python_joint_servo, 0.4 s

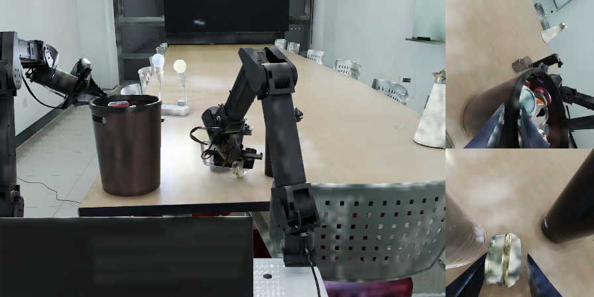R joints 25 111 65 -6 35 35, 455 -200 36, 68 -31 -66, -40 -92 2, 46. L joints 3 105 97 -48 56 0, 438 190 244, 37 -80 -46, -41 -59 70, 19. Camera -854 -151 488, 96 0 -29, 0 -100 -1
right.servo_j([0.435, 1.943, 1.139, -0.106, 0.619, 0.612])
right.gripper.move(0.046)
left.servo_j([0.060, 1.834, 1.697, -0.839, 0.975, -0.006])
left.gripper.move(0.019)

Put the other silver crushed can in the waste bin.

right.servo_j([0.436, 1.942, 1.142, -0.106, 0.600, 0.609])
right.gripper.move(0.022)
left.gripper.move(0.015)
